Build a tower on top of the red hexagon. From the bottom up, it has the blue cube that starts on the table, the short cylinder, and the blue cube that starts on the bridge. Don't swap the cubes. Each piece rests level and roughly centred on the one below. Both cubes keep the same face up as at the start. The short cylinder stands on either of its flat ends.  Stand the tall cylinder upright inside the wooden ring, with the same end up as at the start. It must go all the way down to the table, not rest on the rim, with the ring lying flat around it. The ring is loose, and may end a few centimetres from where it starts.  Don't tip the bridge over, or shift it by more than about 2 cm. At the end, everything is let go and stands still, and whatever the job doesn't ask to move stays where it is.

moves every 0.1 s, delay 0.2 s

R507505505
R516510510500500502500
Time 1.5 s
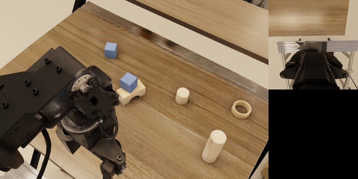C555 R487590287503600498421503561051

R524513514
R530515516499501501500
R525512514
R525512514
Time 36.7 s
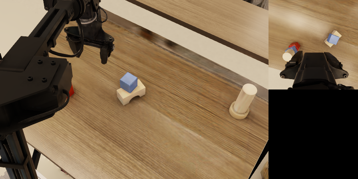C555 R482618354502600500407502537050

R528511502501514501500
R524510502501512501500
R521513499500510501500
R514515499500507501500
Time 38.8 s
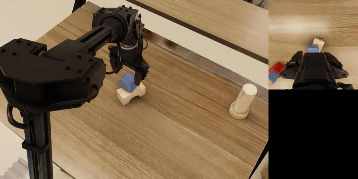C555 R497634354502600500419501559050

R500513499
R500510499
R500506499500500501460
R500503500500500501460
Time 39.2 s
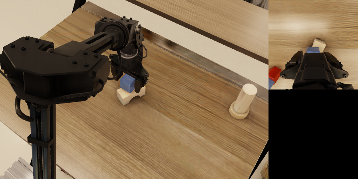C555 R497640353502600499419502559050

R500501499500501501463
R500501499500501500471
R501500499500501500471
R501500500500500500471
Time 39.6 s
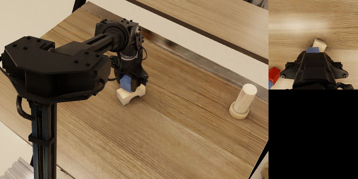C555 R497640354501600499419501558030

R498487502500498499490
R496475504501496499490
R486469504501490499490
R477466505502485499490
R470469504502482499490
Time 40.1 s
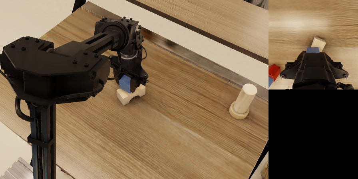C555 R496636353500600498417502556030

R466473504502481499490
R467476503502481499490
R467478503501481499490
R467479503501481499490
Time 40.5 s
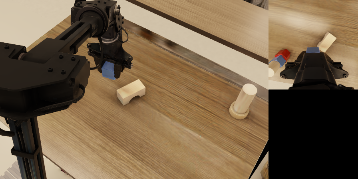C555 R483626354500600499405501532030

R467479502501481499490
R465479502501481499490
R466480502502483499490
R475484502502488499490
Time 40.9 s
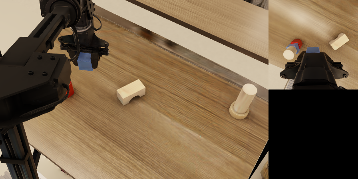C555 R472620355500600499401500511030

R479491501501491499490
R481495502500493499490
R482497501499494499490
R486497501500496499490
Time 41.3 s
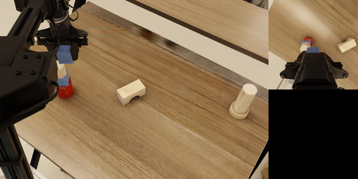C555 R463617355500600500400500499030

R492501500
R496505500
R497507499
R497507499
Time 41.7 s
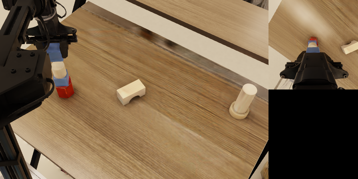C555 R460616356500600500400500495030

R497508499
R498507499
R498504499
R498501499
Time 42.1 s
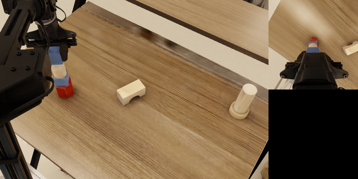C555 R459619355500600500400500495030

hold
hold
R500503500
R499506500
R500506500
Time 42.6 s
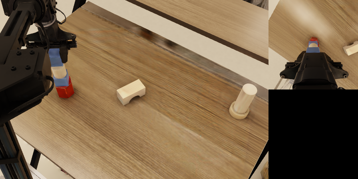C555 R459620355500600500400500495030

R501506500499499498490
R500506501
R500504500
R499501500
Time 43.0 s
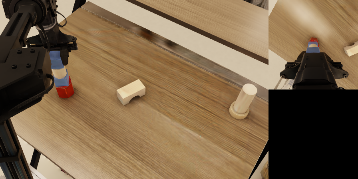C555 R459622355501600500400501494030

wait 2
R500501500500499499514
R500501500500499499511
R500501500500499500509
hold
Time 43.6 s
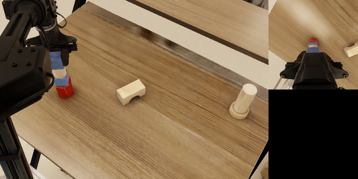C555 R459622356501600500400501494039

hold
hold
R500488501501501500511
R500476503502501501511
R500469501502501501507
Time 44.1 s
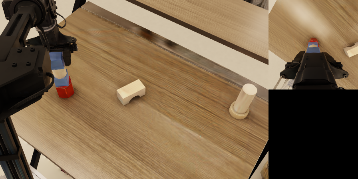C555 R459623355501600500400501494044

R500465501
R502467491501501500500
R503470482
R502481486
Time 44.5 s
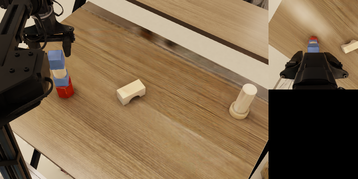C555 R459612354501600499400501494050

R501491494
R501498498
hold
hold
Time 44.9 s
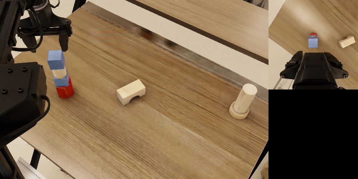C555 R459607351501600502400501495050

hold
hold
hold
hold
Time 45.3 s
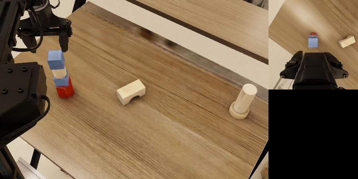C555 R459607351501600501400501495050

hold
hold
hold
hold
